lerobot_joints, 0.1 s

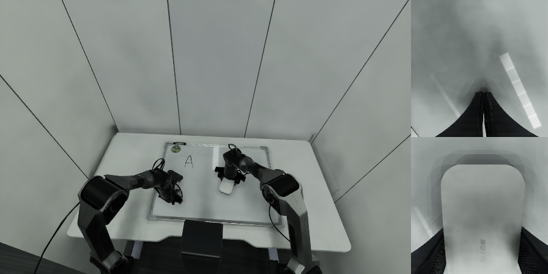R joints 33 126 -90 -5 56 53, 382 -98 37, 7 -3 -100, -33 -94 0, 57. L joints -25 104 -50 1 35 -1, 275 171 27, 8 -4 -100, -45 -89 0, 0. Camera -113 1 894, 67 3 -74, 5 -100 1
{"right_j1.pos": 33.0, "right_j2.pos": 125.7, "right_j3.pos": -90.2, "right_j4.pos": -5.5, "right_j5.pos": 56.0, "right_j6.pos": 53.3, "right_grip.pos": 57, "left_j1.pos": -25.2, "left_j2.pos": 103.6, "left_j3.pos": -49.6, "left_j4.pos": 1.0, "left_j5.pos": 34.8, "left_j6.pos": -1.1, "left_grip.pos": 0}

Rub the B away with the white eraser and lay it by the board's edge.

{"right_j1.pos": 32.5, "right_j2.pos": 125.5, "right_j3.pos": -87.6, "right_j4.pos": -5.8, "right_j5.pos": 54.2, "right_j6.pos": 53.7, "right_grip.pos": 17, "left_j1.pos": -25.1, "left_j2.pos": 104.8, "left_j3.pos": -48.4, "left_j4.pos": 0.9, "left_j5.pos": 33.5, "left_j6.pos": -0.9, "left_grip.pos": 0}
